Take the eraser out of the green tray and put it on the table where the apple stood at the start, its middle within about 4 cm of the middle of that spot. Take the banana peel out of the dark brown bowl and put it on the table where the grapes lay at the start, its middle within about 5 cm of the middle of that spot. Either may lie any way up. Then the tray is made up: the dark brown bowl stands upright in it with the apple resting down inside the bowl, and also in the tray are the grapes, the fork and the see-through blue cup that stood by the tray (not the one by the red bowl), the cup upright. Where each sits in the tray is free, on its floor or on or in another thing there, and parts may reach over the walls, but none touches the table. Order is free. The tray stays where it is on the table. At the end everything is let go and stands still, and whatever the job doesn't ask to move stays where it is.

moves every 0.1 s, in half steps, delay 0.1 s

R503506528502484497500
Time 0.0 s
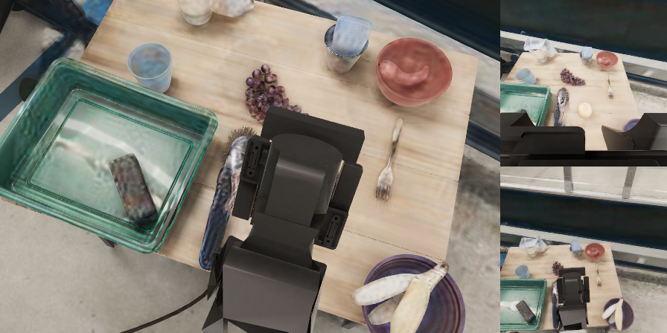C567 R516635299522569569595500470073

R507512556503468492500
R514538590499450490500
R523566614491440487500
R529590620486434489500
R529596620483432489500
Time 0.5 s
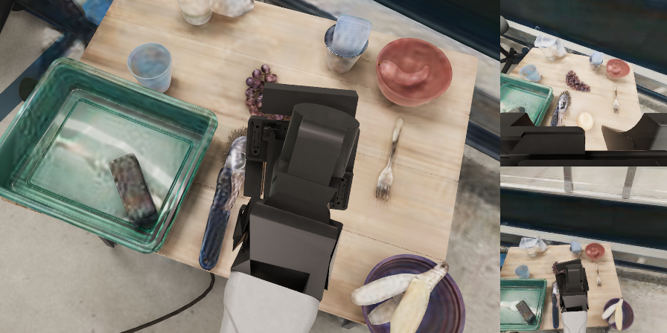C567 R519640312509569571599496491073

R526592609484434492500
R524590600483436494500
R521590587480438494500
R518596573475442498500
R515598562472448499500
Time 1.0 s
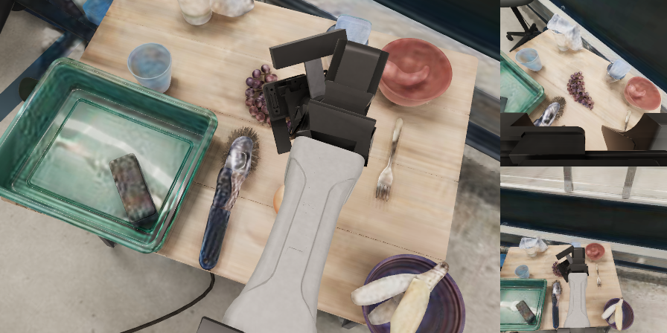C567 R525654337489574566595489528073

R514598553474454500500
R512594541476466501500
R510590530480474502500
R503588507481486504500
R498586489480492506500
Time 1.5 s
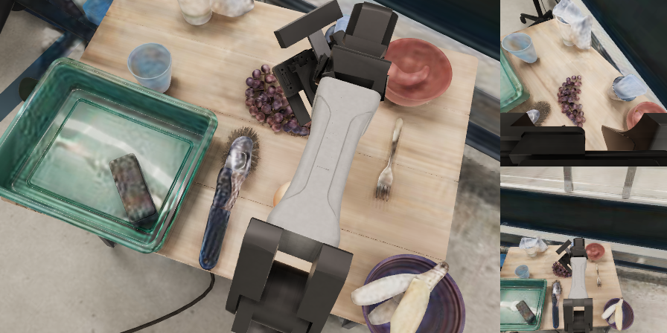C567 R529663353479577560587486548073

R493574477480496509500
R492562479483498508500
R492556479483498508500
R493556477483498508500
R493556477483498508500
R493556477483498508500
R493556477483498508500
R495556478483498508500
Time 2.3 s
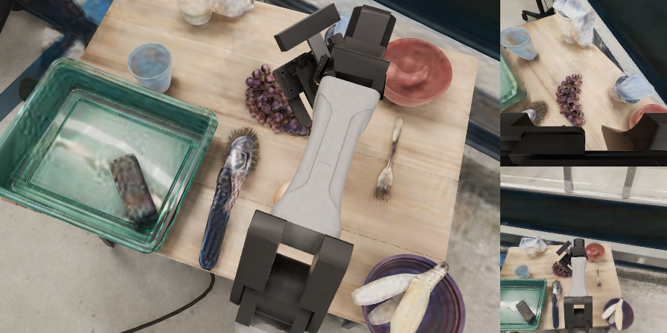C567 R530667354478578558585486551073

R495554478484500507500
R497542482487500506500
R498524485491500504500
R500520486492500502500
R500520486492500502500
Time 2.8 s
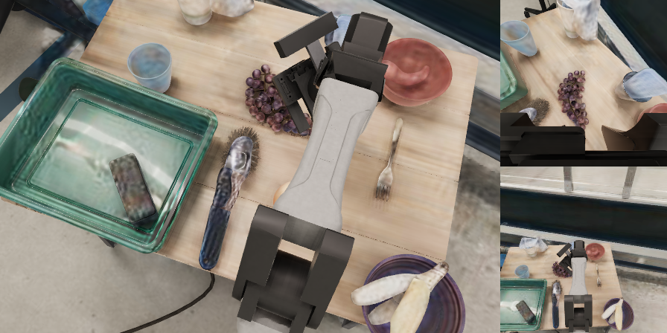C567 R529671353476580555585490552073

R500520488493500503500
R500520488493502503500
R500520488493502503500
R500520488493502503500
R500520488493502503500
R500520488493502503500
R502518489493502503500
R501514491
R500512496
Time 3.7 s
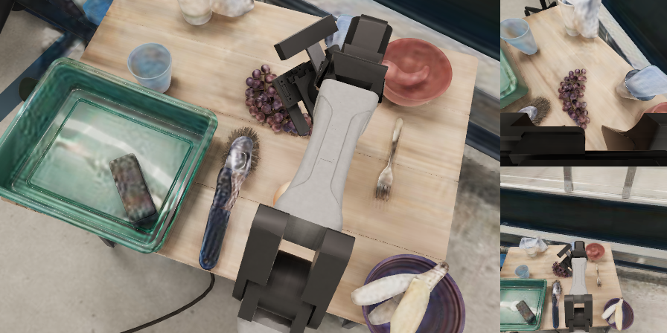C567 R529672352475581554585491552073

R498510496
R498510496
R498508496
R498506496
R498508496
R496524507
R494540517
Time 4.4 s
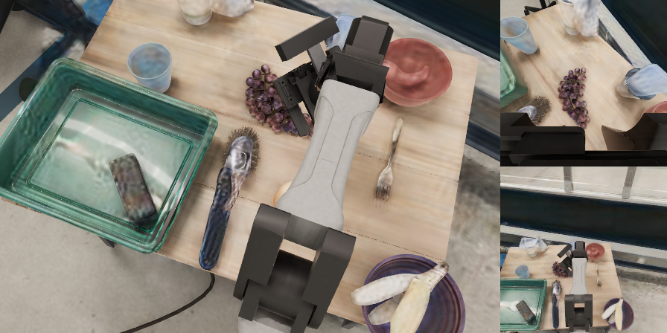C567 R529673352475581553585492552073

R492564521492498502500
R488576526492498502500
R491560522494498501500
R489540514496498500500
R489520514498498499500
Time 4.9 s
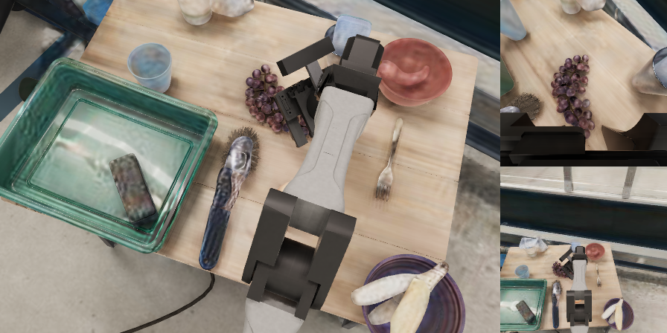C567 R529688352473585546585499552073

R500500500500500500500
R500500500
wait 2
R489502507
R480504513498498499500
R481504512
R486504510
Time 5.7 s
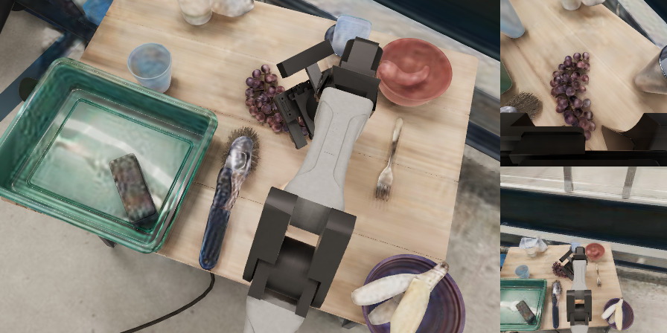C567 R529689352472585545585500552073

R484530495489498498494
R481554478481500500494
R481554478481500500460
R476552478482498503460
R473550476481498504460
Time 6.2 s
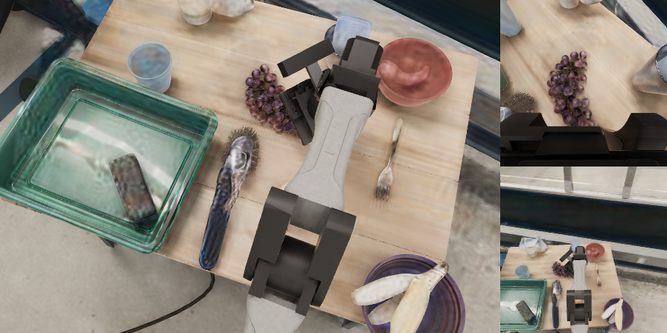C567 R530690352474585546585498552053

R472550477481500504466
R472550477481500504467
R472550477481500504467
R472550477481500504467
R472550477481500504490
R472550477481500504490
R472550477481500504490
R479526484489498507533
R488502493497498508533
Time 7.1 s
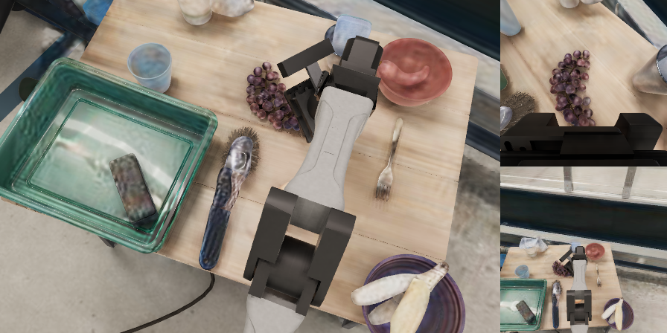C567 R530690352474585545585498552035

R483498504498498506532
R489496521500500500511
R499498532504500493500
R505498527507500493500
R499498513503500495500
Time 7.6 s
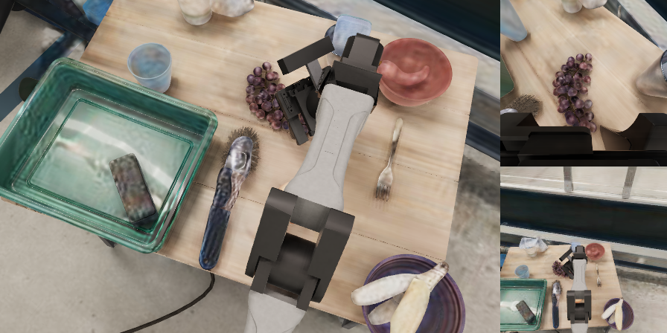C567 R528689353470584544585502553066

R498498511502500494500
R497498512502500494500
R497498512503500495500
R499498513503500495500
R498498511503500495500
R497498512503500495500
R498498511502500494500
R498498511502500494500
R500498512503500495500
R497498512503500495500
R497498512503500495500
R499498513502500494500
R500498512503500495500
R499498513503500495500
R497498512503500495500
R498498511502500494500
R498498511502500494500
R498498511503500495500
R498498511503500495500
R498498511502500494500
R497498512503500495500
R498498511503500495500
R498498511502500494500
R498498511502500494500
R495496518503500495500
R491494525503500495500
R491496525503500495500
R490496520
R491500511
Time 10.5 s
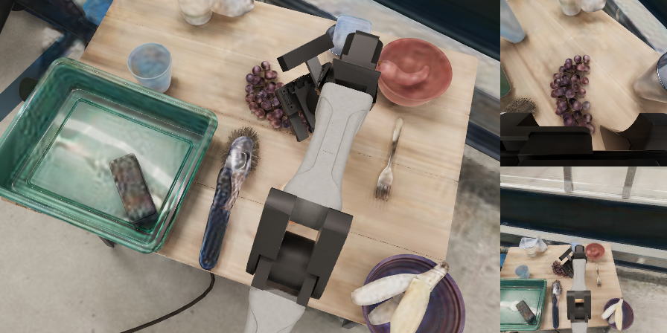C567 R529689355470584546585501553066

R492502509
R491518499493502496460
R490536489488502497460
R490534489488502497460
R487532487487502499465
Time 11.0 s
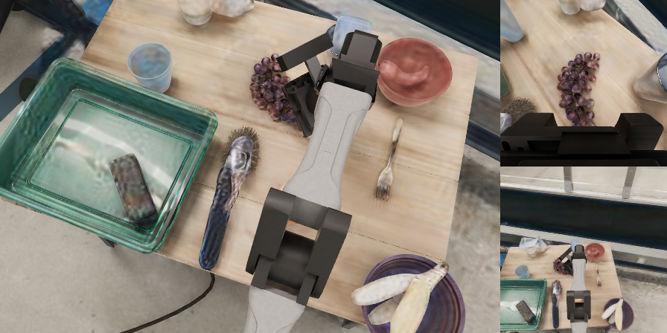C567 R529689355471584546585500553037

R487532487487502499467
R487532487487502499467
R486532489487502499467
R487532487487502499490
R487532487487502499490
R487532487487502499490
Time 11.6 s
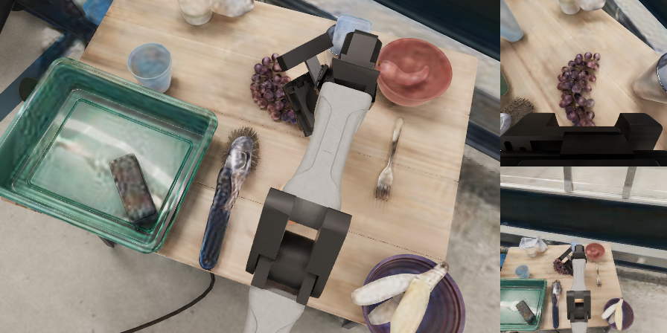C567 R529689355471584546585500553034

R486532489487502499490
R487532487487502499490
R487532487487502499490
R487532487488502500490
R486532489488502500490
R486532489488502500490
R492486497499500497490
R496440510513500494490
R499396513523500491490
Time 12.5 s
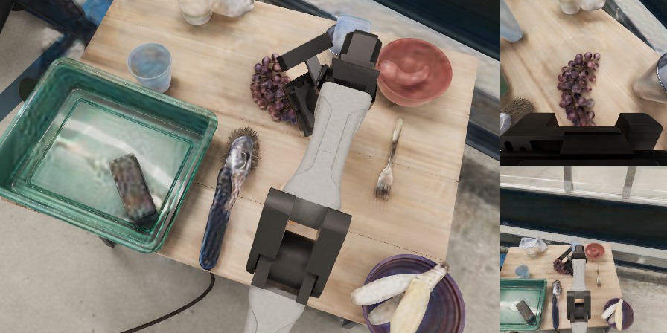C567 R529689355471584546585500553034

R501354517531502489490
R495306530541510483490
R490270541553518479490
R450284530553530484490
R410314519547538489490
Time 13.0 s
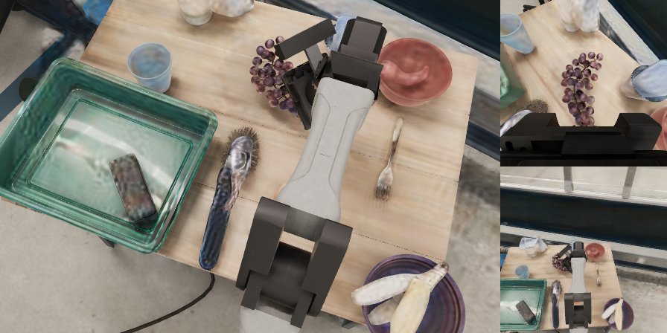C567 R527673354476581554587493549023

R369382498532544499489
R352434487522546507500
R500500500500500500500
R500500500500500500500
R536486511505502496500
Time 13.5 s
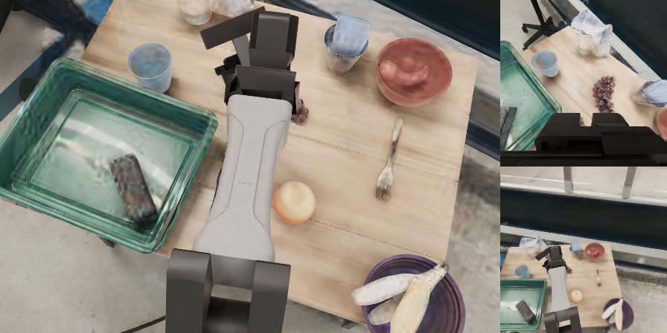C567 R504662350481577561591491540000

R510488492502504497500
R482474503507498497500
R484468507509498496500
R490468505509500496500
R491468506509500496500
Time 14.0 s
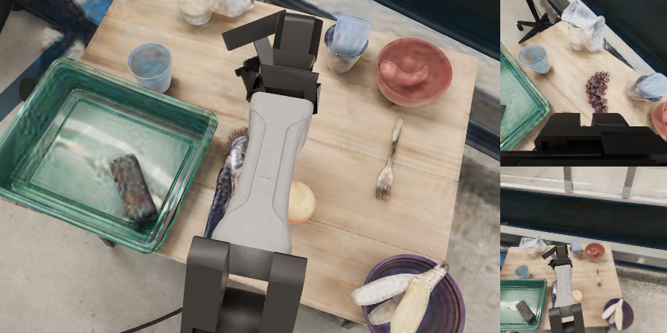C567 R509665349483579559592492538000

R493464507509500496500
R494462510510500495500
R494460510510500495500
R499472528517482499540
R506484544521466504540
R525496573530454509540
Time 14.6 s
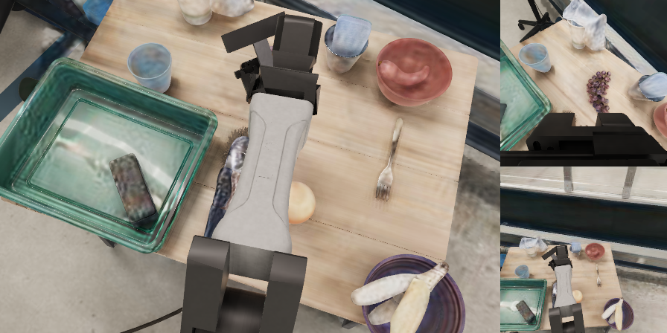C567 R509665349482579559592492539007

R551510596533450511540
R558522588528460508528
R550522571522470507518
R518516542512480503500
R499508528506488502500
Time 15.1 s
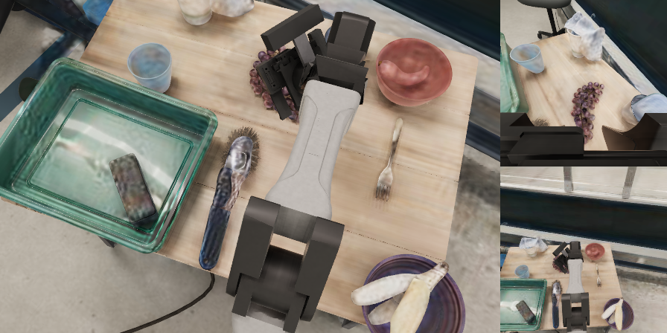C567 R521672364464568564582491556074

R486496515504492500500
R487488513504494500500
R488486511506496499500
R488484511506496499500
R491486511504496498500
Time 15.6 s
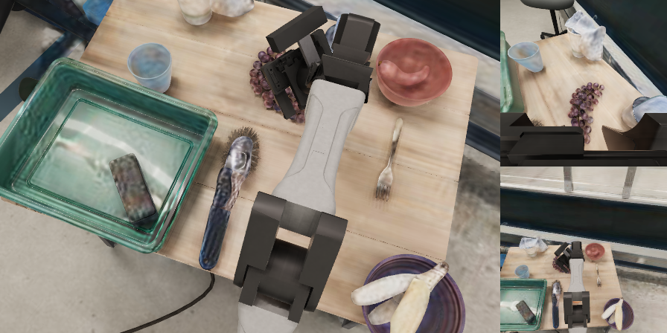C567 R521674365461567563581492558074

R491486511504496498500
R491486511504496498500
R489488510504496498500
R489490510
R490490508
R490492508
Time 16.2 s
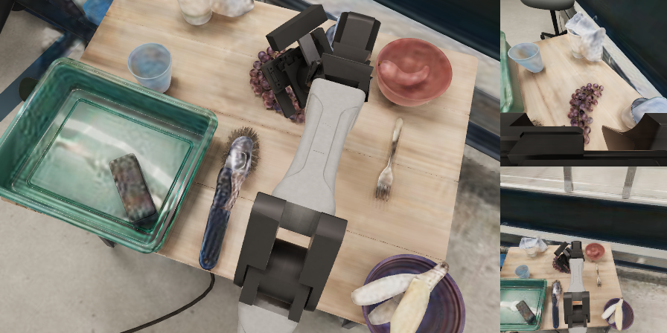C567 R521674365461567563580491559074

R490492508
R490492508
R490492508
R491492506
R490494505
R490494505
R490494505
R490494505
R490494505
R490494505
R490494505
R491494506
R494494506
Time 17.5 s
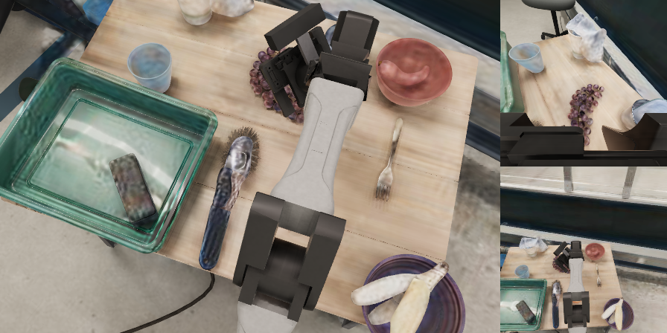C567 R520673366461567563580491559074

R500494504
R503496502
hold
hold
R508528498494500501500
R519580493485496505500
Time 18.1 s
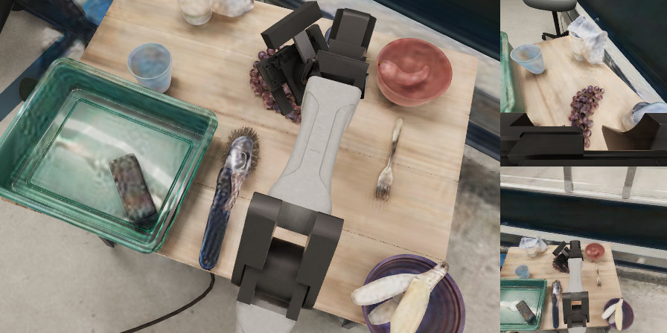C567 R519673366461566563579490560074

R521608485477496507500
R514594481479496508500
R513556472482500505500
R513506482493502503500
R514480497
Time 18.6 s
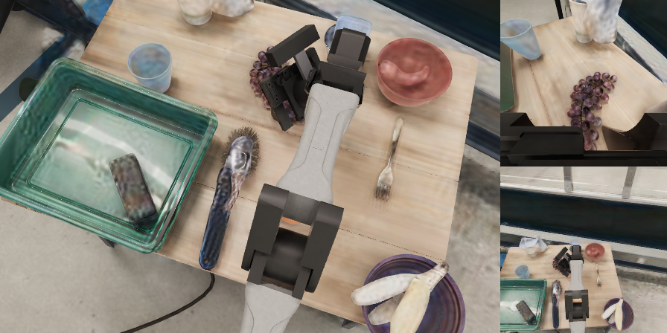C567 R520689365456572555577499563074

R513478499
R513480499
R513480499
R514480500
R513480499
R514480500
R514480500
R514480500
R514480500
R514480500
R514480500
R514480500
R514480500
R513480499
R510480499
R506480502
